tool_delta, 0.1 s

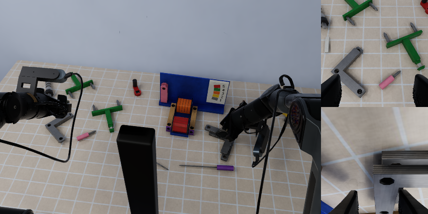R 194 742 582, -46 85 25, -44 3 -90, 39. L -273 563 525, 9 70 71, 99 0 -13, 63. Camera 766, 0 74 67, 100 0 0

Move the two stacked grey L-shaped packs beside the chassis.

R499503498497500500501 L500500500500500500501
